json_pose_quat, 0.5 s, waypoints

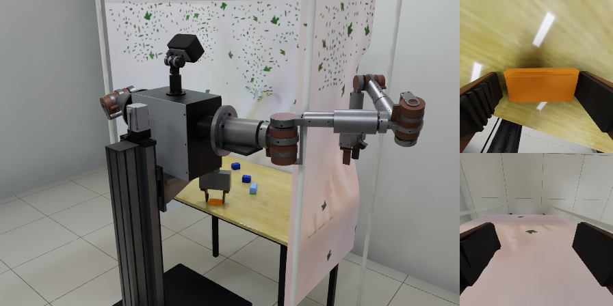R 348 -520 333, -2 -2 -100, -100 -2 2, 72. L 232 65 17, 0 1 -100, 48 -88 -1, 72. Camera -1036 -1082 874, 72 60 -34, 64 -77 0
{"right": {"position": [0.348, -0.520, 0.333], "rotation": [0.015, 0.713, -0.701, 0.001], "gripper": 0.072}, "left": {"position": [0.232, 0.065, 0.017], "rotation": [0.004, -0.969, -0.249, -0.002], "gripper": 0.072}}

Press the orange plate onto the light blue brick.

{"left": {"rotation": [0.001, -0.968, -0.249, 0.004], "gripper": 0.052}}
